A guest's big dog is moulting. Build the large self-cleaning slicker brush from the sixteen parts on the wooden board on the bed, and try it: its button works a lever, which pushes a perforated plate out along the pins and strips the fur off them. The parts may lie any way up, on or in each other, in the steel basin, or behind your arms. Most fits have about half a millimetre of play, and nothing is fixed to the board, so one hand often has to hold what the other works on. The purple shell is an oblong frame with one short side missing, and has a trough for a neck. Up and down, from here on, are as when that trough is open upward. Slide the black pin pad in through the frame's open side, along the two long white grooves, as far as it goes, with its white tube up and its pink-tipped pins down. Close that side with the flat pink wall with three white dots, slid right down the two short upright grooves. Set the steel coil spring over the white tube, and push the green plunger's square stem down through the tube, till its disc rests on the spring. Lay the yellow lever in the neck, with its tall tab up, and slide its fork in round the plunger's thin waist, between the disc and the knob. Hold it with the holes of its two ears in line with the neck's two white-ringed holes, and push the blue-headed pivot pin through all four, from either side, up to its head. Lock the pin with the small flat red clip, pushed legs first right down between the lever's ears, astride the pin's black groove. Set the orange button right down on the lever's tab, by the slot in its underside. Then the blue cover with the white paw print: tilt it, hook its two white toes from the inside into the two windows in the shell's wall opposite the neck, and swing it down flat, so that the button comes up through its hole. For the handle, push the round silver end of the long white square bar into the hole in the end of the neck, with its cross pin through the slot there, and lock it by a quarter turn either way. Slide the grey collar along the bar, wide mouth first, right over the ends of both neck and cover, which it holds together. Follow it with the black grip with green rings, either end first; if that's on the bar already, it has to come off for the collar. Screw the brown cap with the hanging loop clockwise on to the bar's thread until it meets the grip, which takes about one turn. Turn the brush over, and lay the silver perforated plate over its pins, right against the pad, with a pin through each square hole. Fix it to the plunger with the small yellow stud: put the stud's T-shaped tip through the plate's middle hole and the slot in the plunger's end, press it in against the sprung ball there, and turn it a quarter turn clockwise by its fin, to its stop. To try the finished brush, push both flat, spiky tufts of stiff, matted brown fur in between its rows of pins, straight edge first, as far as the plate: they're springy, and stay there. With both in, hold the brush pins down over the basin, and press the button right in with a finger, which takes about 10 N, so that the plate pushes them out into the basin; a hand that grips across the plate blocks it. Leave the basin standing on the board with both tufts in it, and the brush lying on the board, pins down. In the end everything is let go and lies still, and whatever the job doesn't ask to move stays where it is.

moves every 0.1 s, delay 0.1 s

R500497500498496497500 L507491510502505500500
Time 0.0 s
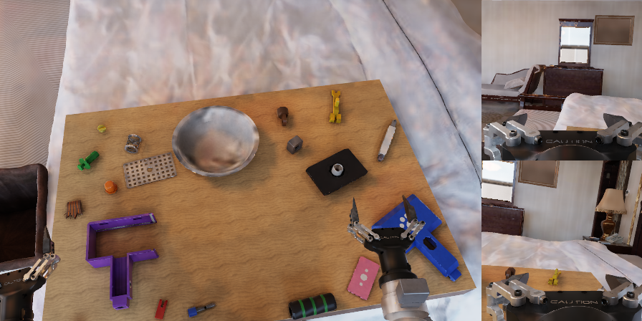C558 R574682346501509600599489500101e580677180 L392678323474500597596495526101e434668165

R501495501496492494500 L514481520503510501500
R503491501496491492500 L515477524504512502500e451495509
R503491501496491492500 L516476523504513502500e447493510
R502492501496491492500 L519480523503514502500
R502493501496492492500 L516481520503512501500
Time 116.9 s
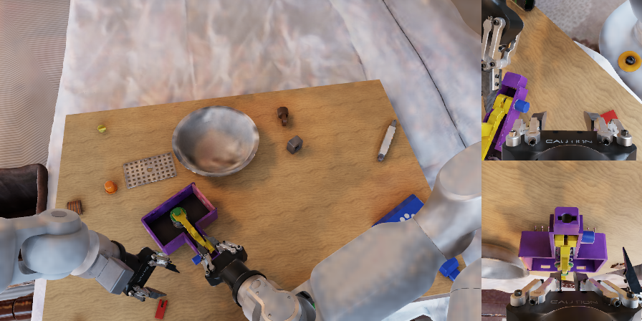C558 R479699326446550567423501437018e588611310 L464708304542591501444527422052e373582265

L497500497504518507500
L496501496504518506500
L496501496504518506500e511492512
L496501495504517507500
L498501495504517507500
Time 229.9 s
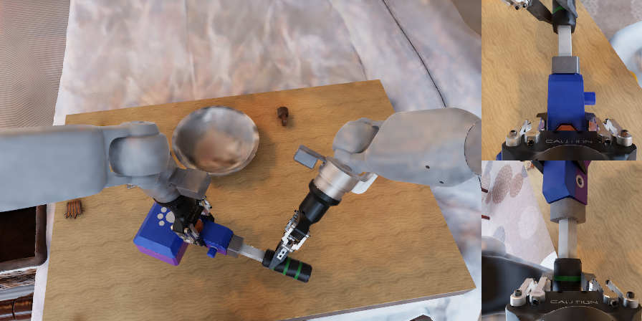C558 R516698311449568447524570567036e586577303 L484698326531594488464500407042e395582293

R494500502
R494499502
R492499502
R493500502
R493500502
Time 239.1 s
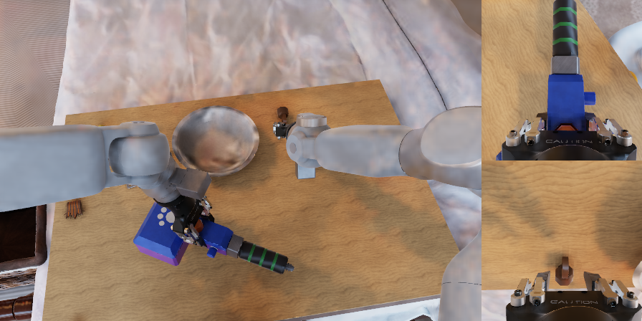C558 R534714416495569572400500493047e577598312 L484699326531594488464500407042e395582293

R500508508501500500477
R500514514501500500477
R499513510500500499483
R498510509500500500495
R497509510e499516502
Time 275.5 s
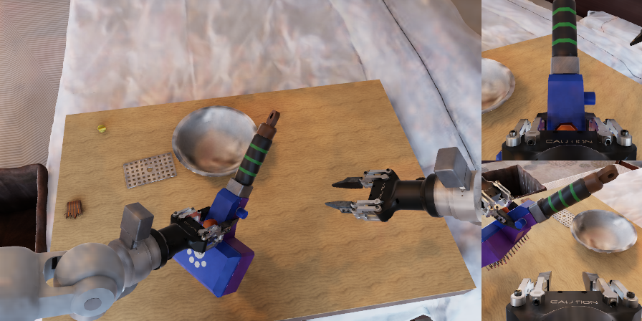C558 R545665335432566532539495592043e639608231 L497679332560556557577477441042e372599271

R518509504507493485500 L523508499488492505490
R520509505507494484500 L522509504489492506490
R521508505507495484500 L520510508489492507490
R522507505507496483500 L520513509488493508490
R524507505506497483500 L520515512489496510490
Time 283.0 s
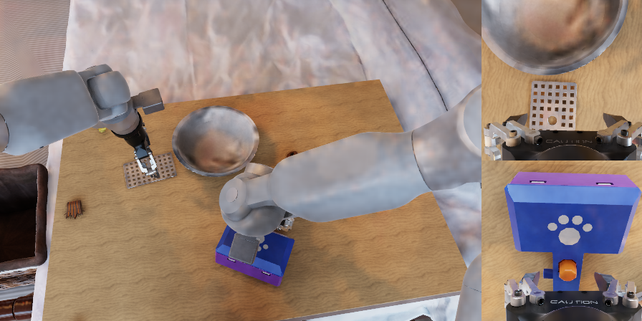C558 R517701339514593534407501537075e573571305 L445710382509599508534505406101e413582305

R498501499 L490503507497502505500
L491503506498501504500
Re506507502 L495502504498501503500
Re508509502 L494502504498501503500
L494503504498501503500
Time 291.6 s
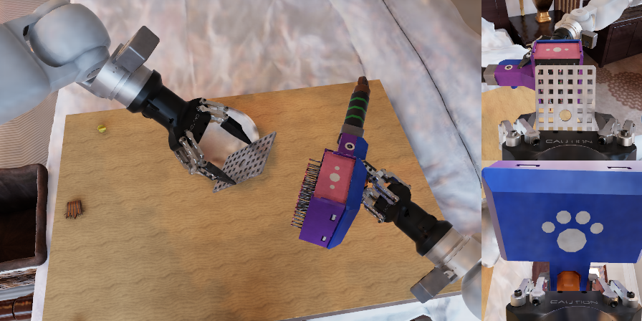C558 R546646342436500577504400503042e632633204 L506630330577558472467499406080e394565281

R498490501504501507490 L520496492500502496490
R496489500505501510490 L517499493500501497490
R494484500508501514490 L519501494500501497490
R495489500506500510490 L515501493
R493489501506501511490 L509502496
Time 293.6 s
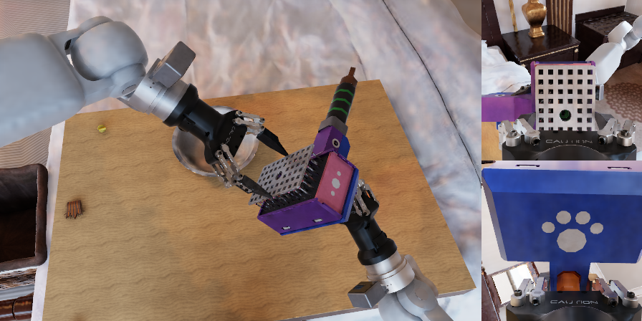C558 R537641342451455575549415481042e619663209 L517631326579554470464500407080e398566285

R500492499
R500493499
R500495499
R500497499
hold
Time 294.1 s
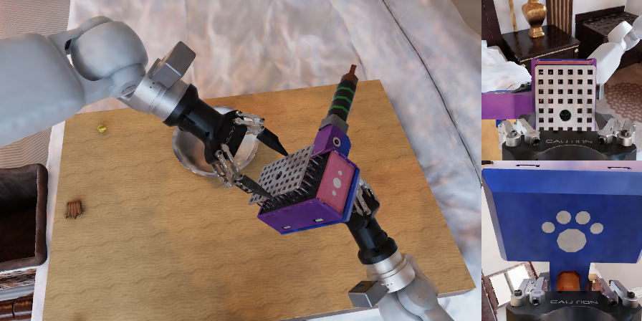C558 R537639342451454574550416480042e619663209 L517631326579554470464500407080e398566285

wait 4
L500499500
hold
hold
L502501500
L505503499
L505503498
L505503497
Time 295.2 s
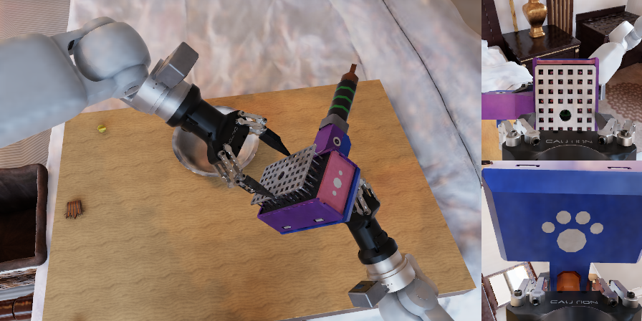C558 R537639342451454574550416480042e619663209 L519631326579554470464500407080e398566286

L505504497
L505504497
L505504497
L505503497
L504503497
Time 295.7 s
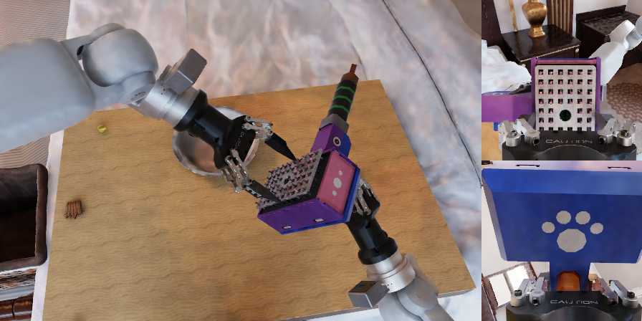C558 R537639342451454574550416480042e619663209 L521633325579554470464500407080e399566287

L502502498
hold
hold
hold
L500500500500500500514
L500500500500500500513
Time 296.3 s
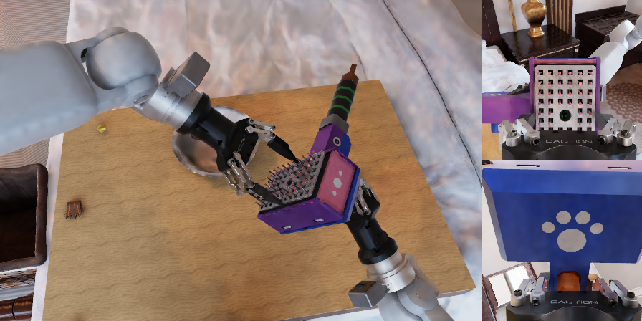C558 R537639342451454574550416480042e619663209 L522633324579554470464500407081e400566287

L500500500500500500511
hold
hold
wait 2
L487495506500500501500
L474491512501499502500
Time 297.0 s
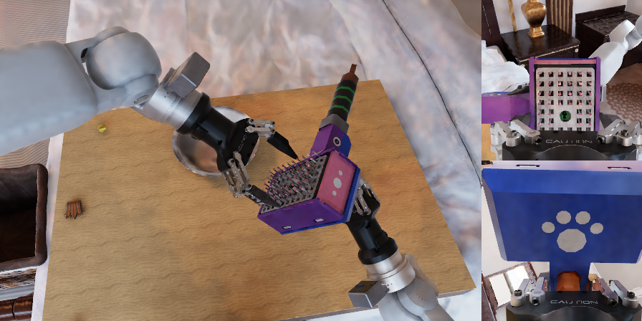C558 R537639342451454574550416480042e619663209 L520633324578554468463500407092e399565286

L471490517502497502500
L472501518504495505500
L472513520505493507500
L473516519505493507500
L473519518505493508500
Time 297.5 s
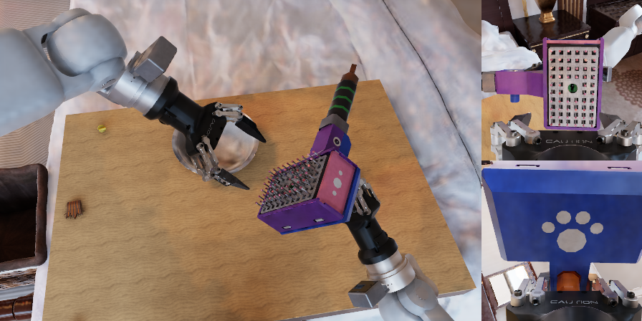C558 R537639342451454574550416480042e619663209 L507635334576562480471504404092e394564281

L474519518505492508500
L474520518505492508500
L483513511503496505500
L483513511503496505500
L477518516505493507500
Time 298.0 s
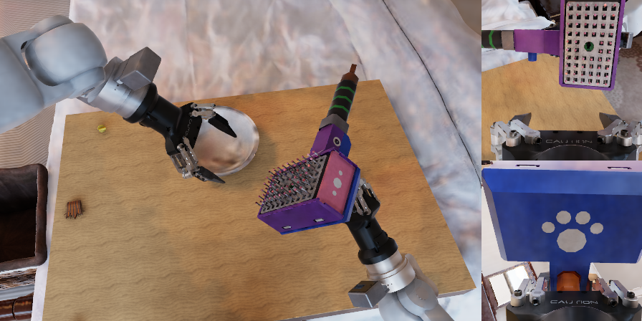C558 R537639342451454574550416480042e619663209 L496643342569572493481509402092e392563277

L473520518505492508500
L483513510503496505500
L483513511503495505500e495503497
L477517516505493507500
L474520518505493508500
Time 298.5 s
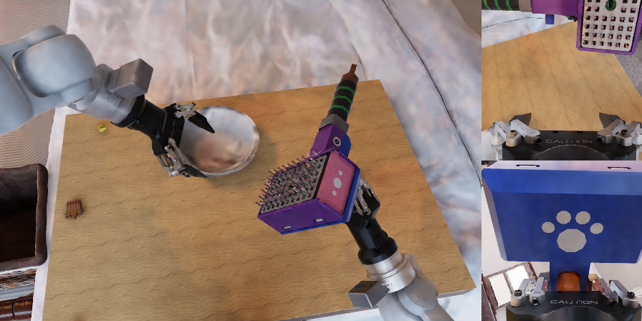C558 R537639342451454574550416480042e619663209 L486652350561579507491516402092e390563275

L483513510503496505500
L483513511503495505460
L477517516505493507460
L473521517505493508460
L483513510503496505477
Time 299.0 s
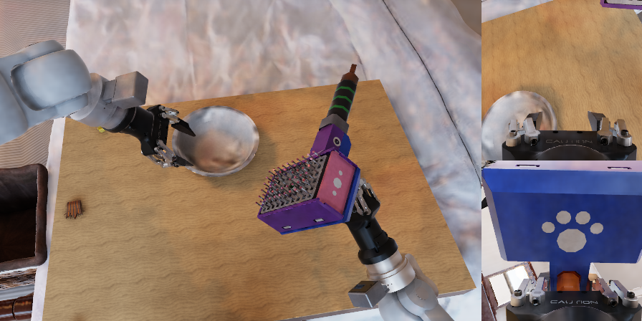C558 R537639342451454574550416480042e619663209 L475660358550584520499523403051e389563274

L483513510503495505489
L477518516504493507500
L473521517505493508500
L483514510503496505500
L483515509502495505500
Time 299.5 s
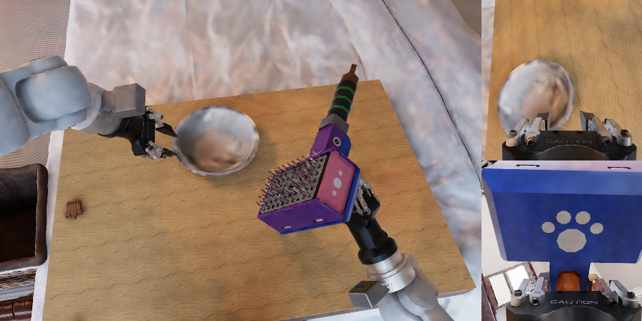C558 R537639342451454574550416480042e619663209 L466667365540587530506530405041e390563274

L477518515504493507500
L473523516505493509500
L483515509503496506500
L484515509502496505500
L477518516504494507500
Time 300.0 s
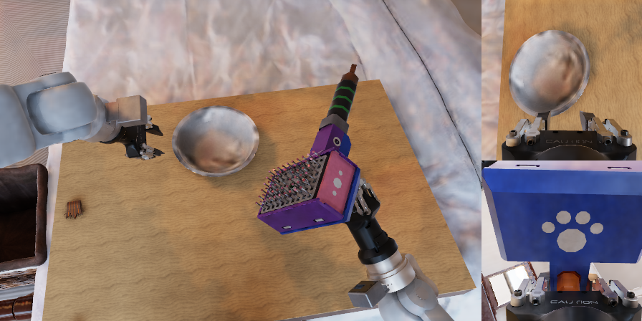C558 R537639342451454574550416480042e619663209 L457674372527587540512538408041e391564277

L472523517505492509500
L482514510503495506500
L484514509503496505500
L477517516505494507500
L473523516504493508500
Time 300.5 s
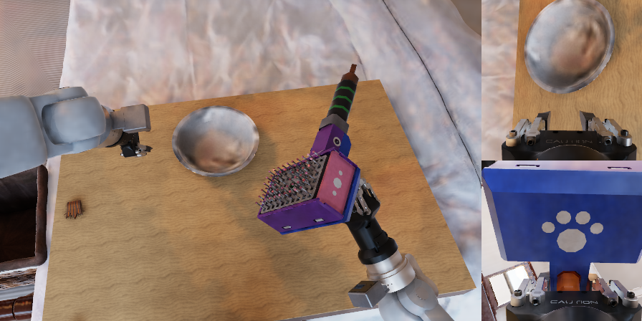C558 R537639342451454574550416480042e619663209 L446683381512586550517548414041e394566282

L483515509502495505500e513498512
L482515510503495505500e516497513
L476516517505494508500
L472522517504492509500
L483515510502495505500
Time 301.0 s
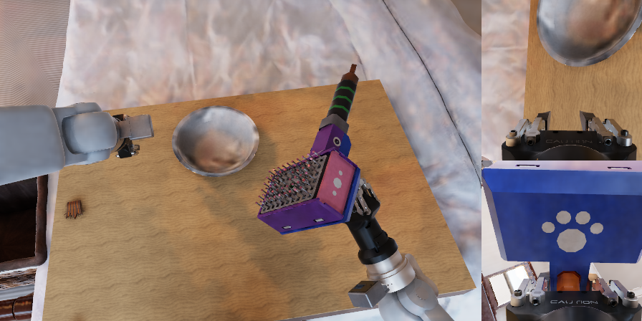C558 R537639342451454574550416480042e619663209 L435691388496582557520557420041e400568289

L484513511503496505500e516502514
L477515517505494507500e522504519
L472522517505493508500
L481515510503495505500
L482514510503495505500e520507516
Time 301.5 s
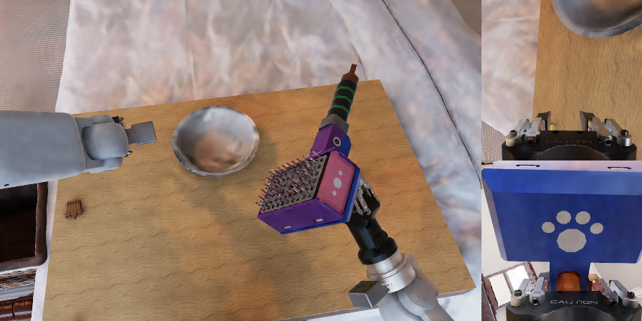C558 R537639342451454574550416480042e619663209 L426699394483577561522564426041e407574298

L478515517505494507500e527510520
L473520518504493509500
L481514510502495506500
L484511511503496505500
L483511513504495505500e523513515
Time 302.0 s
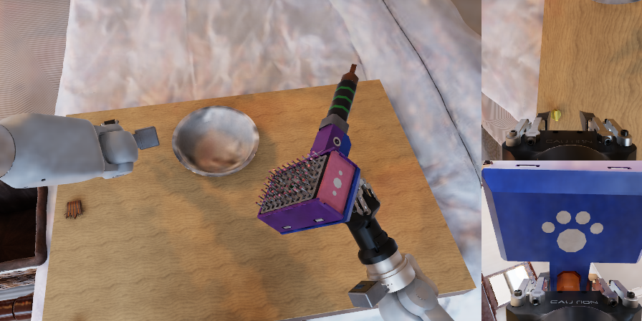C558 R537639342451454574550416480042e619663209 L416705402469570565522571433041e416580305

L483514511503495505500e526513515
L485509511503497506500
L486508508502497504500
L490506505501498503500
L492503505502498503500e511506505
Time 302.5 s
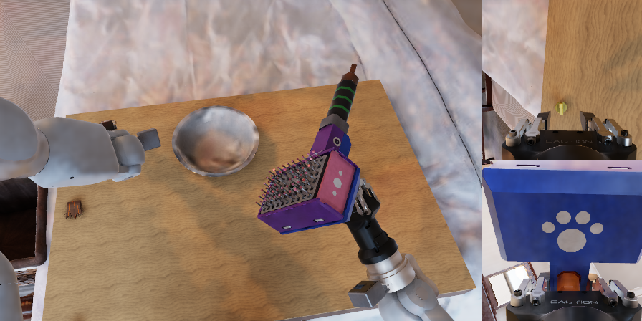C558 R537639342451454574550416480042e619663209 L410711406461565565521575438041e422587310

L493504505502498502500e513505505
L494504505
L492503504501499502500
L493503504501498503500
L494504503501498502500
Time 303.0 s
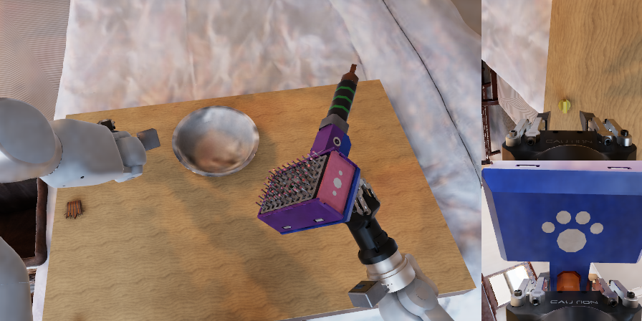C558 R537639342451454574550416480042e619663209 L407713408457562566520578440041e425590311

L497501503
hold
hold
hold
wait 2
L495506507496496496480
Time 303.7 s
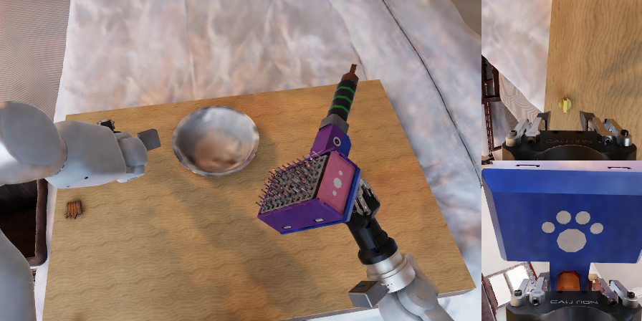C558 R537639342451454574550416480042e619663209 L407713409456561566520578441041e426592312

L491511512492493492480
L492503514496495494486
L493502512499498497500
L494509508498499498500
L493509508
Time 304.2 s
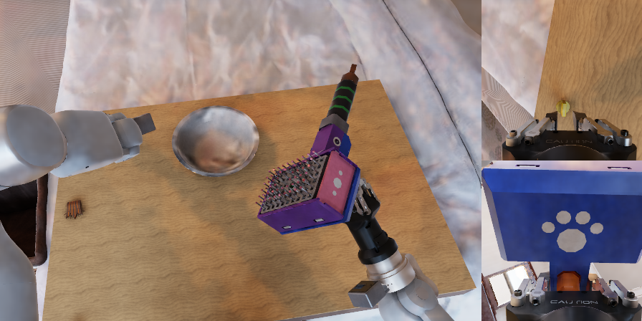C558 R537639342451454574550416480042e619663209 L403718413458571557532570437021e426595313

L495506507499499500500
L497505505
L497504505
L496505504
L498506504
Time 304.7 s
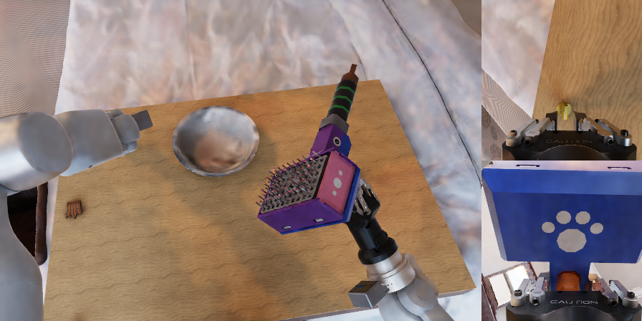C558 R537639342451454574550416480042e619663209 L401721416457571556534570437021e427599314

L498504504
L499503503
L499501502
hold
L501500500500501500479
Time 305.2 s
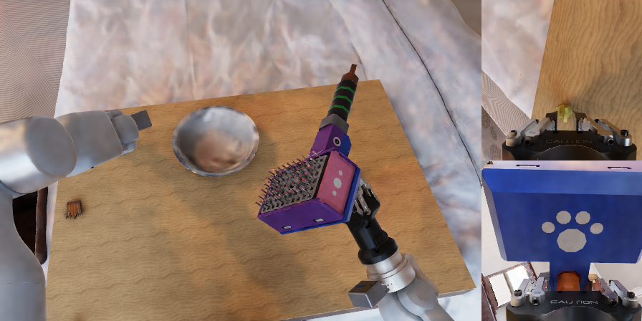C558 R537639342451454574550416480042e619663209 L400722417457571556534570437021e427601314

L501501500500501500479
L500500499500501500488
L500501499500500500495
L500501499500500500495
L500501499500500500495
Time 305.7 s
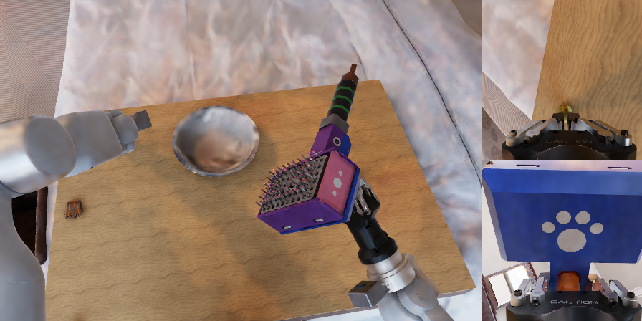C558 R537639342451454574550416480042e619663209 L400721417458571556533570437006e427599314

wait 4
L503486497499500499495
L506472495
L503474500500501499495
L510479494499502497495
L517481485497503496495
L523475486497504495495
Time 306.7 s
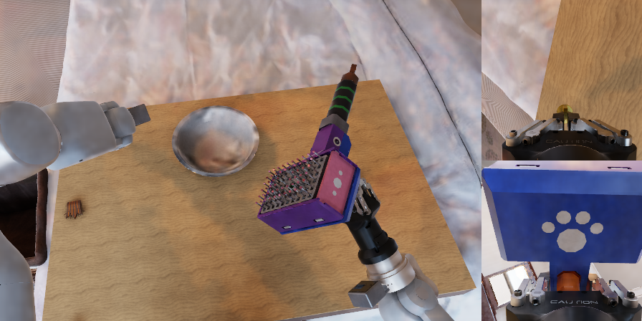C558 R537639342451454574550416480042e619663209 L405712412462575554535566433006e425589311

L525477485497505495495
L525478483497505495495
L526478482497505494495
L517484489499503496495
L516484490499503496495
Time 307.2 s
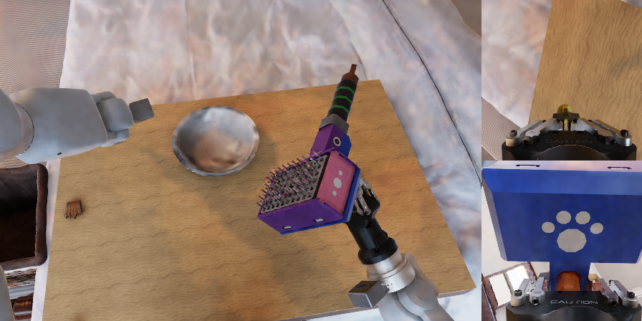C558 R537639342451454574550416480042e619663209 L417703404473581552535559427006e423574305

L522482485497504495495
L525476484497504495495e501473485
L517483491499503497495
L516485490498503497495
L521483484497504495495
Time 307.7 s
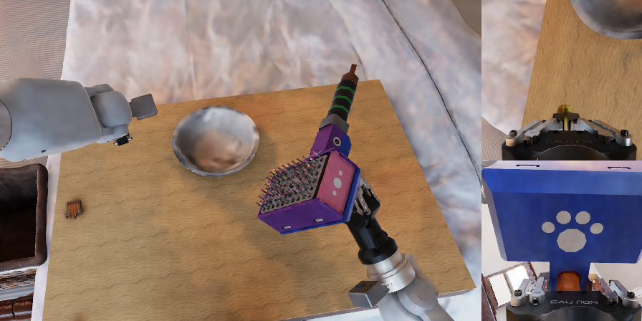C558 R537639342451454574550416480042e619663209 L426696396482586548535552422006e421565299

L525476484498505494495
L516484490499503496495
L516484490498503497495
L522482485497504495495
L526476485498505494495
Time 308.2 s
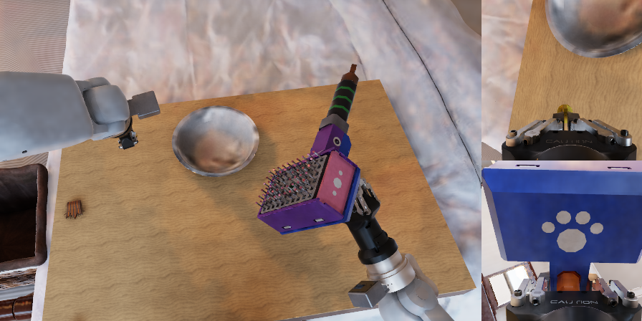C558 R537639342451454574550416480042e619663209 L437688388493589545534544417006e420558293

L516484490499503497495
L516484490498503497495
L522482485497504495495
L526476485498504494495
L516484490499503496495
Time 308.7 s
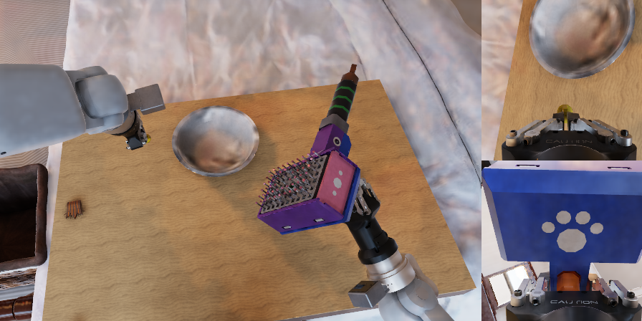C558 R537639342451454574550416480042e619663209 L448680379503592540533536413006e418552287

L517484490499503496495
L521482485497504496495
L526477484497504495495
L517484491499502496495
L517484490499503496495
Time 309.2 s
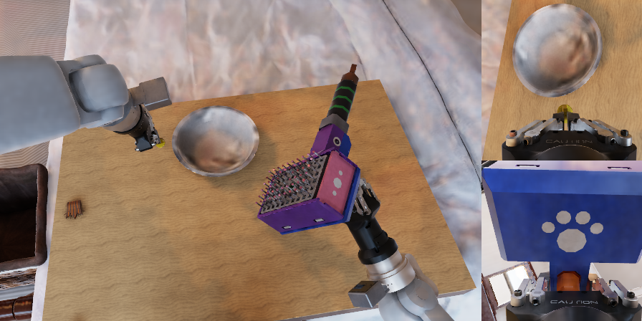C558 R537639342451454574550416480042e619663209 L457673372512593535530530410006e417547281

L521482485497504495495
L526477484498504494495
L517484491499503496495
L517484489498503496495
L521481486498504495495
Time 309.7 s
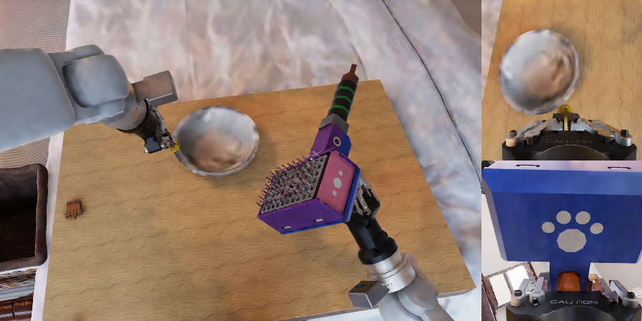C558 R537639342451454574550416480042e619663209 L467666364521594528527522406006e415544276

L526477484498504494495
L517485489498503496495
L516484490498503496495
L521481486498503495495e501493490
L526477484498504494495e501493489
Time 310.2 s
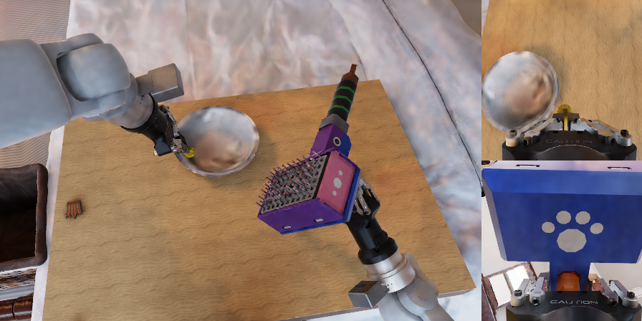C558 R537639342451454574550416480042e619663209 L477658356532592522523515404006e414542272

L516485489499503497495
L516485490499503497495
L521482485497504495495
L526478483497504494495
L516484491499503496495
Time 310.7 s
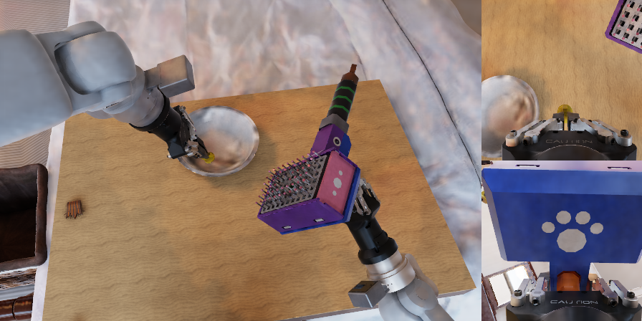C558 R537639342451454574550416480042e619663209 L488650347540590514518507402006e414540269

L516484490499503496495
L521482485498503495495
L526478482497504494495
L516485489498503497495
R497502502500497503490 L515485491499503497495
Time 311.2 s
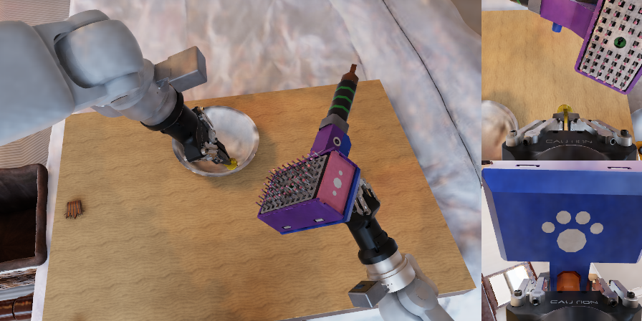C558 R537639342451454574550416480042e619663210 L497643340548588507513501401006e413539266

R494503503500494506490 L521481486498504495495
R494504505499493507490 L526478482497504494495
R497503504499496505490 L516485490499502496495
R496503503500496505490 L516485490499503497495
R493504503500494507490 L520483486498503496495
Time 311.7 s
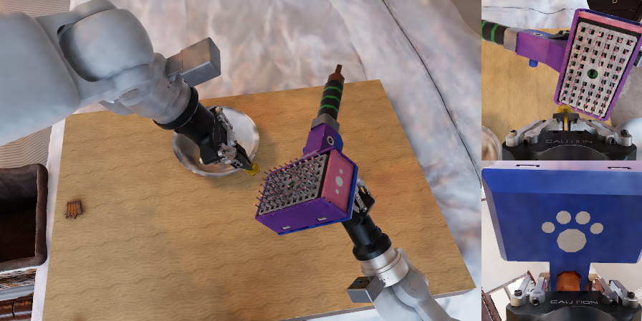C558 R534640343449449569560421486042e617667213 L507635332555584500507495400006e413539265

R494504504500494507490 L520482487498503495495
R496503504500495505490 L515486489499503496495
R495503504499494506490 L514492492499502497495
R494504504499493507490 L513496494
R493504504500494507490 L511499495499502499495
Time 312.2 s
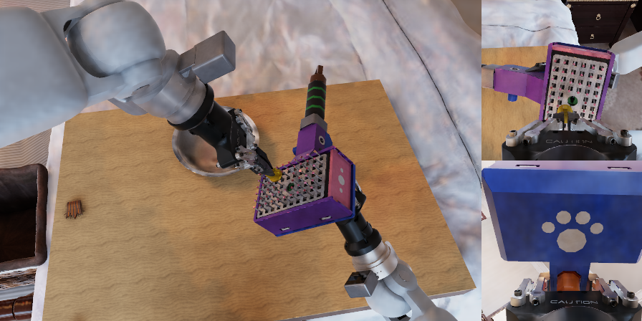C558 R531641344447443563570429494042e614671218 L515630326560580495502492400006e413539266

R495503504500496505490 L508499497
R496503504499496505490e503499515 L505500500
R495503504499494506490e505498518 L504500501
R493504503500493505490 L503501502
R494504503500495505490 L503501501
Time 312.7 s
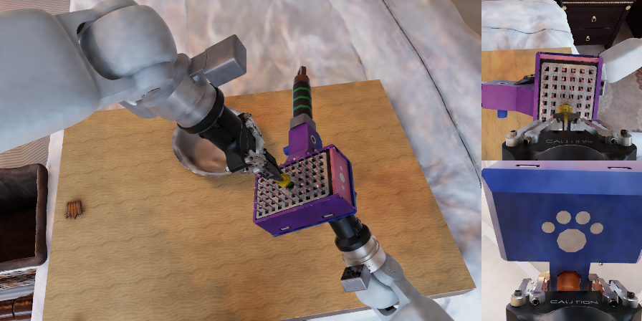C558 R528643345447438558577436502042e613673225 L518631325560580493501491400006e415539267

R496503504500496505490 L502501501
R496502503499496504490e503497515
R498501502499498502490e506494512 L501499502
R498502501 L501499502
L500499502
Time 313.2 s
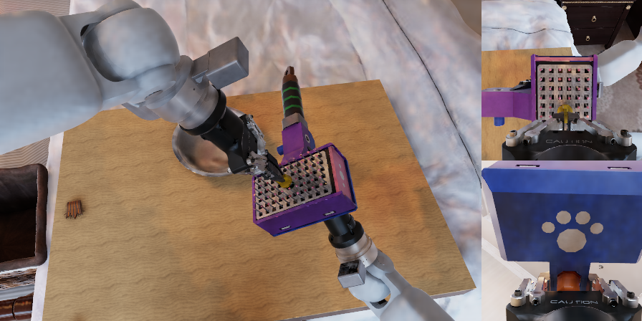C558 R526643346448436556580440506042e612674229 L518631325560580493501491400006e415539267

hold
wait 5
L500500500500500502495
L500500500500500503495
L500500500500501504495
L499500501500501505495
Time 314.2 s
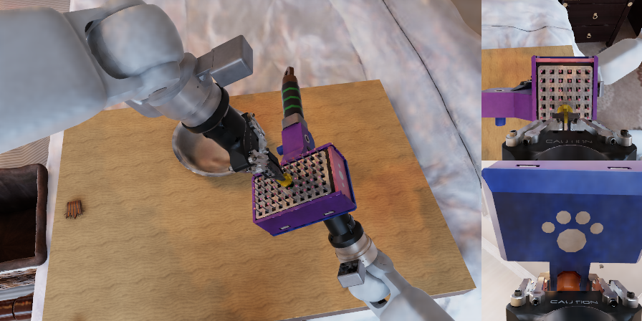C558 R526644346448436556580440506042e612674229 L518631325557582493501491400006e417538267

L500500501500501503495
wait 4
L500501499
L501501499
L501502498
L501502498500499501495
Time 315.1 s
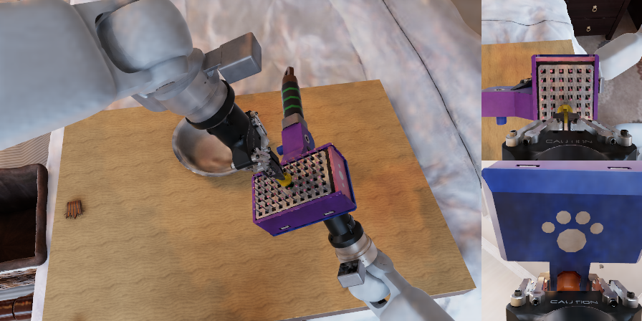C558 R526644346448436556580440506042e612674229 L518631325555583493500491400006e419537267

L501502499
L502501499
hold
hold
hold
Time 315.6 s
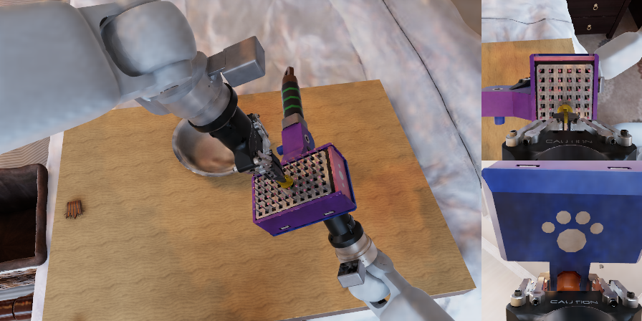C558 R526644346448436556580440506042e612674229 L518632325554584493501491400006e420537268

hold
L501501500
L503503500
L504504499
L504505499
L503505499
L503505499
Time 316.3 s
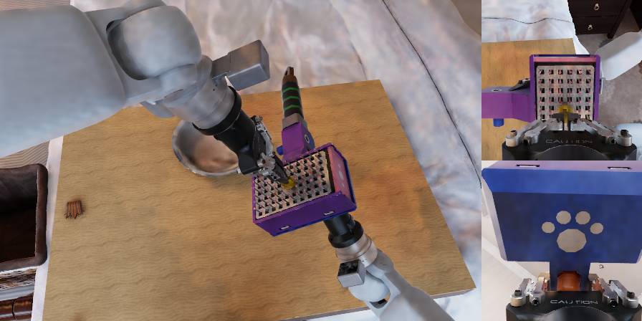C558 R526644346448436556580440506042e612674229 L520634325554584494501492400006e421537268

L502503499
L502502499
L502501498
L502501498
L500500500
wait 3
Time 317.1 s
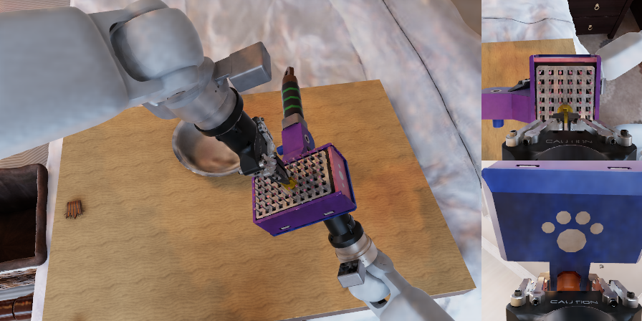C558 R526644347448436556580440506042e612674229 L520634325555584494501492400006e421537269

hold
L501501500
L501502500
L501502500505506500495
L500501499510512499495
L500501498511514499495
R499499499 L500501498510514499495
L500500498510514499495e490506504
L500501498511514499495e488507504
